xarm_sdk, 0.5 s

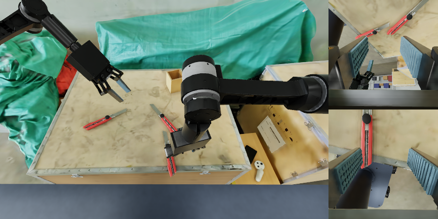R 334 -70 125, 21 -3 -98, 24 -97 8, 62. L 521 157 223, -24 -60 -77, 93 -37 0, 46. Base. Head 0 53. Camera 111 1 665, 61 0 -79, 0 -100 0
right.set_servo_cartesian([334.3, -70.4, 124.9, 175.3, -11.4, 14.9])
right.set_gripper_position(623)
left.set_servo_cartesian([521.3, 156.9, 223.4, -180.0, 39.9, 68.2])
left.set_gripper_position(460)
base.move(0.0, 0.0, 0.0)
head.move(0.0, 52.7)

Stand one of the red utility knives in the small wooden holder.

right.set_servo_cartesian([331.0, -29.6, 90.9, 180.0, -10.1, 12.5])
right.set_gripper_position(595)
left.set_servo_cartesian([521.0, 156.7, 223.1, -180.0, 39.9, 68.2])
left.set_gripper_position(462)
